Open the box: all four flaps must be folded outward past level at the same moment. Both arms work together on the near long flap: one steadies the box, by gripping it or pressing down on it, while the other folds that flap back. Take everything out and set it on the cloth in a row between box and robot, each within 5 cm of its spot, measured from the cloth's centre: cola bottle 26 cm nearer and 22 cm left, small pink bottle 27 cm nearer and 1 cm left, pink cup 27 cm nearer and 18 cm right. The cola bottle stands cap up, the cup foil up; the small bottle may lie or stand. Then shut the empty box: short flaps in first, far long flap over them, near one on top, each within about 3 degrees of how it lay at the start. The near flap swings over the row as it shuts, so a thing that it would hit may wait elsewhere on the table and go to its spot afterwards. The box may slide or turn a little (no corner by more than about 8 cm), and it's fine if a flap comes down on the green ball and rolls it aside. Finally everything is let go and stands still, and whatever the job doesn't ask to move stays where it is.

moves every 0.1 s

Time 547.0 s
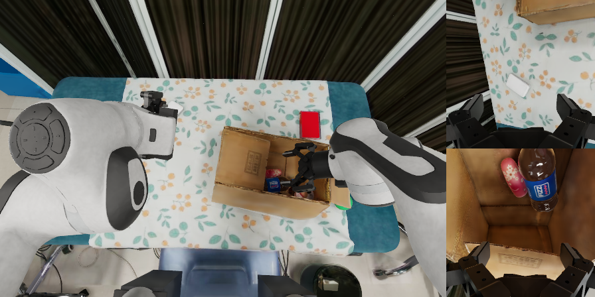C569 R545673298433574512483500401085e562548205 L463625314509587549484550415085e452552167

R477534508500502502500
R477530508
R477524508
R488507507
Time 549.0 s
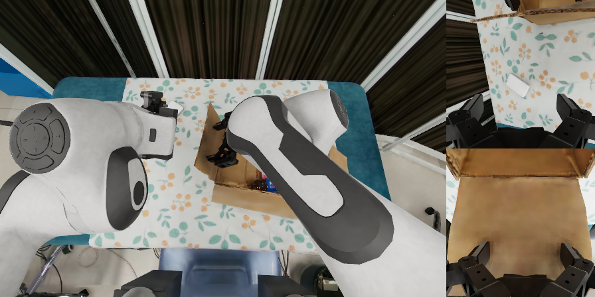C569 R491643309435575511481498402085e555547196 L463625314509587549484550415085e452552167

R519511502488507485500
R546506498485510480500
R548506494484510479500
R548509495485511477500
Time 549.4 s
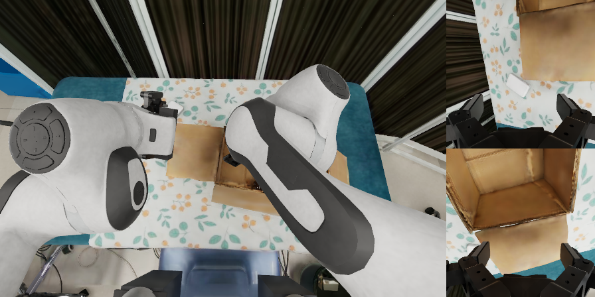C569 R508647307459591502465486407085e555547197 L463625314509587549484550415085e452552167

R547508496486511477500
R548509497487511476500
R548508496488512476500
R548508497490512476500
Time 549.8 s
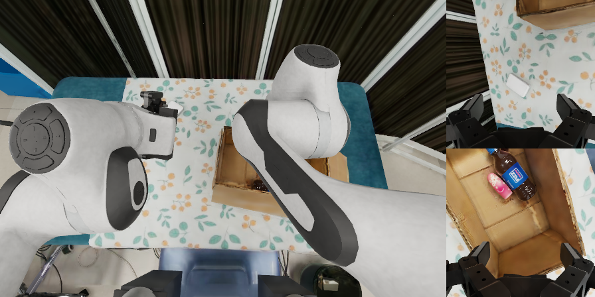C569 R528651305492599488445486418085e555547201 L463625314509587549484550415085e452552167

R548508496490512475500
R548508497491512475500
R547507498493512474500
R527504500497506485500
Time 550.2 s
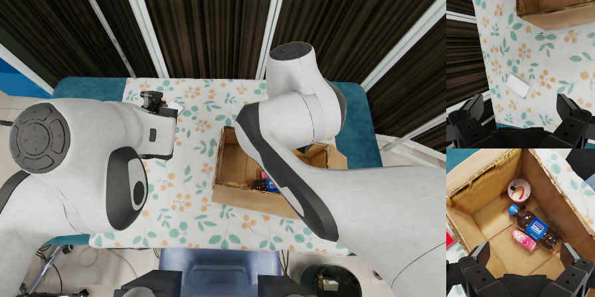C569 R548654303523594476429499429085e554549208 L463625314509587549484550415085e452552167

R506501501499501496500
R496498502
hold
hold
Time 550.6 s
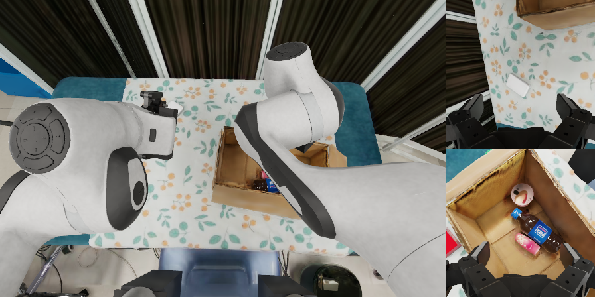C569 R548654303524594476429500430085e554549209 L463625314509587549484550415085e452552167

hold
R508518494496503497483
R518536488492505494483
R523549486490506493486
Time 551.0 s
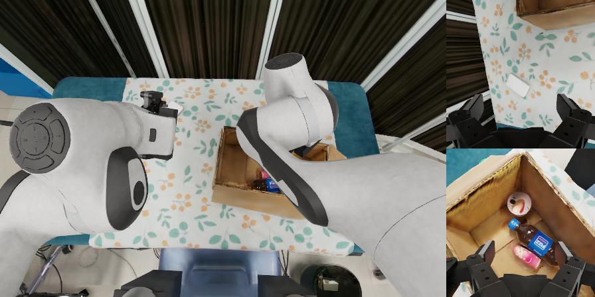C569 R553664299528590467425498433071e553551214 L463625314509587549484550415085e452552167

R522545488491506493495
R521538488492505492500
R521540487491505492500
R521543488491505492500
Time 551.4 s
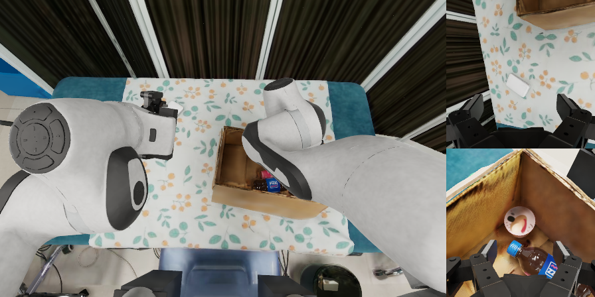C569 R562682293533582453420498440068e553557227 L463625314509587549484550415085e452552167

R522543488491505491500
R512523495496502494500
R503505500
R499492503
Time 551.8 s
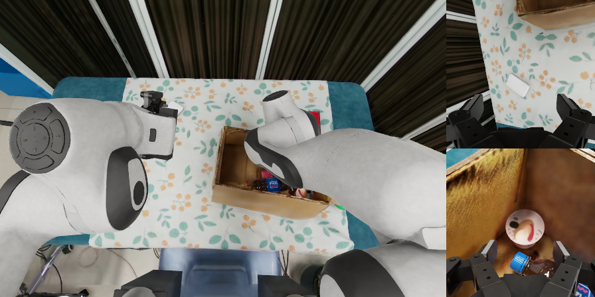C569 R566690291537577447418500443068e552562235 L463625314509587549484550415085e452552167

R500496499
R500503499
R500502500
hold
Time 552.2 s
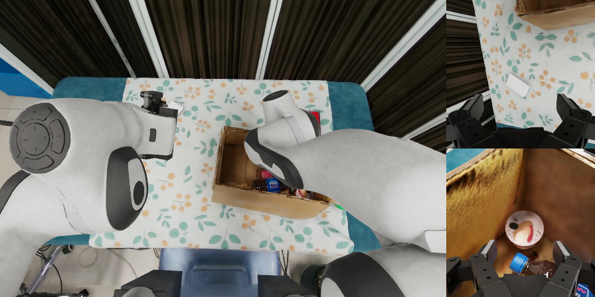C569 R566690290537577447418500443068e552562234 L463625314509587549484550415085e452552167

hold
hold
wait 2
R505509494
R509518487
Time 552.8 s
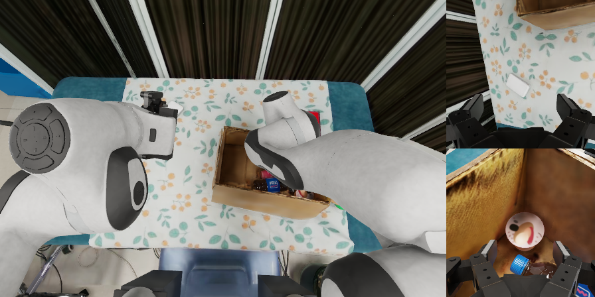C569 R567691289537576447418500442068e552562234 L463625314509587549484550415085e452552167

R510523485
R508521488
R507515493
R507514492
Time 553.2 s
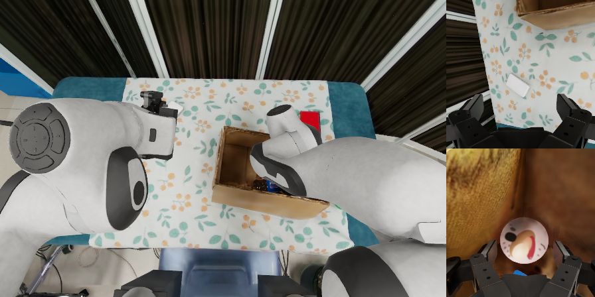C569 R570699284537576447418500442068e553562235 L463625314509587549484550415085e452552167

R504509496500500501460
R501504499500500501460
R499500501500500500460
R499500500500500500460
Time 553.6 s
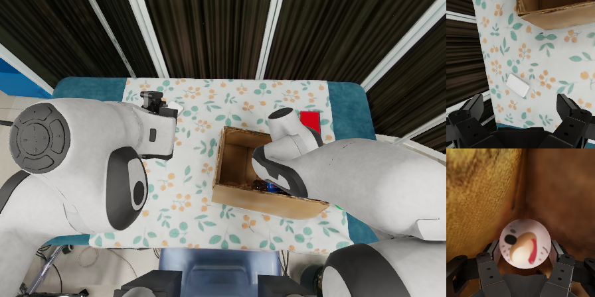C569 R571700283537577448418500442058e553563236 L463625314509587549484550415085e452552167

R500501500500500500460
R500501500500500500460
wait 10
R498486503
R497472505
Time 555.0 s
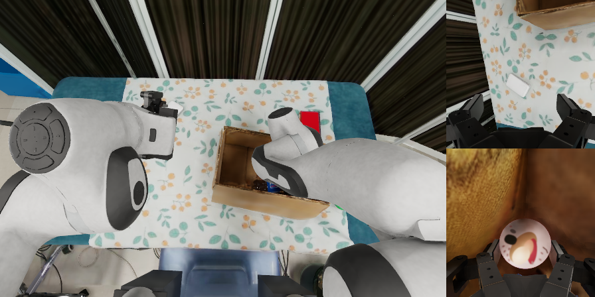C569 R571698284537577448418500442058e553562235 L463625314509587549484550415085e452552168

R492458508502504499490
R487455509504507499490
R478455512507514496490 L517511496495498499481
R472453514510520494490 L534523491490496498481
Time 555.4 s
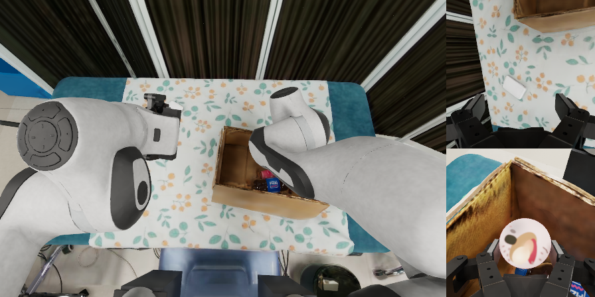C569 R565681289533580449410509457058e554557226 L468628312510589545487546412077e453552169

R474451512510521495490 L547530489488496499484
R481453507510521497490 L544529490488496499493
R496462497510521500490 L543530489487495498500
R505466491510521502490 L544530489487495498500
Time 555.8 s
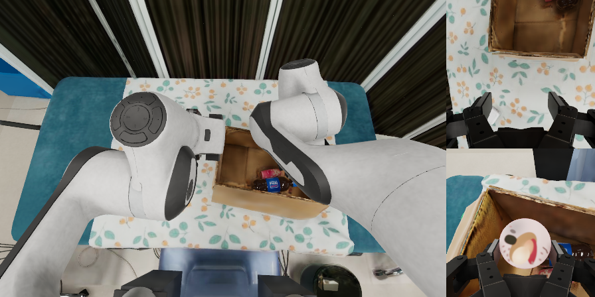C569 R559664292521586453402518489058e555552216 L487641307510595528494529404066e454550179

R521472478510521505490 L545530489488496499500
R529477473510520508490 L545530489487496500500
R537481467510520510490 L545530490487495500500
R538482466509520510490 L545530492487495499500
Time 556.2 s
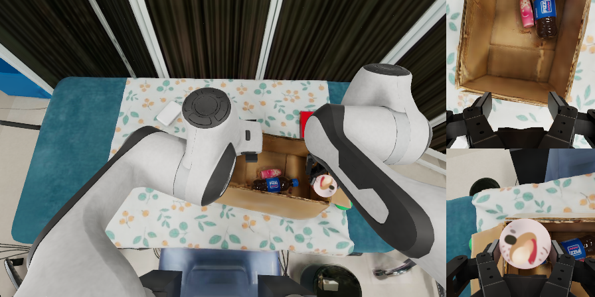C569 R573654281498593463403507522058e561547196 L506654301510599510500510400066e450549197

R536483467507520511490 L545531493488496499500
R534485468506520511490 L545532493489497500500
R530493471504521511490 L545532496489497500500
R526499472503521510490 L545533496489497501500e496533571
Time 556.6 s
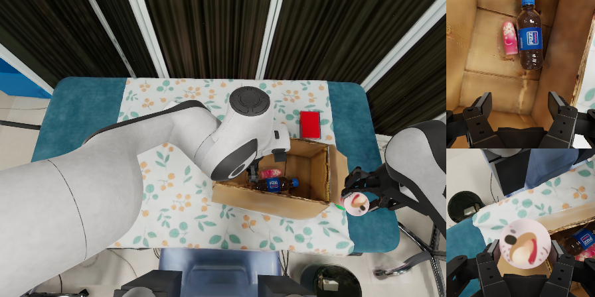C569 R589650268475593474415492552058e563546182 L525668298511599493505492400066e437556230

R520510475501521510490 L546531497490497502500e517534553
R516516478500521509490 L547529499491498502500
R510526481498522509490 L546532501491499501500
R507532483496522508490 L544536503490499501500
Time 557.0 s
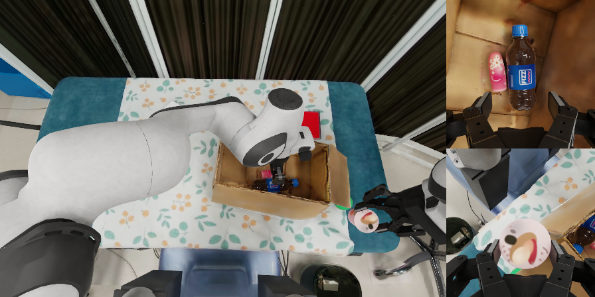C569 R596659258457588483438485577058e565547181 L544681297511597479508478403066e445572249

R502542486494522507490 L545533502491498501500
R499548487494522506490 L547530501491499502500
R496552488493522507490 L528518501495500501500
R497552488492522507490 L508506502
